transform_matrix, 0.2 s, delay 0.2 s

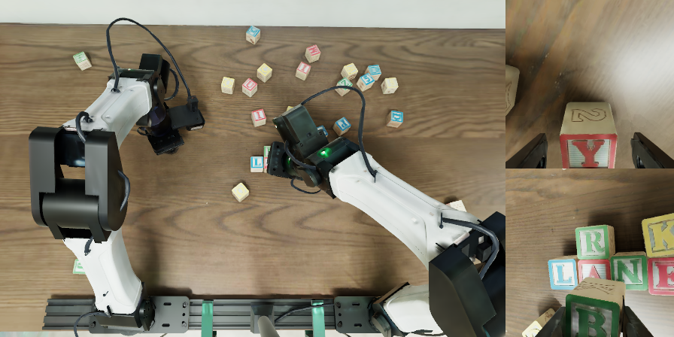R 320 -39 86, 33 25 -91, -7 -95 -29, 32. L 391 226 29, 0 0 -100, -90 -44 0, 54. Camera 62 34 787, 32 -2 -95, 0 -100 2
right matrix: 0.942 -0.070 0.329 0.320 -0.159 -0.954 0.252 -0.039 0.296 -0.290 -0.910 0.086; gripper: 0.032
left matrix: 0.441 -0.897 0.004 0.391 -0.897 -0.441 -0.004 0.226 0.005 -0.002 -1.000 0.029; gripper: 0.054

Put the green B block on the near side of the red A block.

right matrix: 0.952 0.032 0.305 0.295 -0.070 -0.945 0.319 -0.028 0.299 -0.325 -0.897 0.084; gripper: 0.021
left matrix: 0.441 -0.898 0.005 0.391 -0.898 -0.441 -0.004 0.226 0.006 -0.002 -1.000 0.029
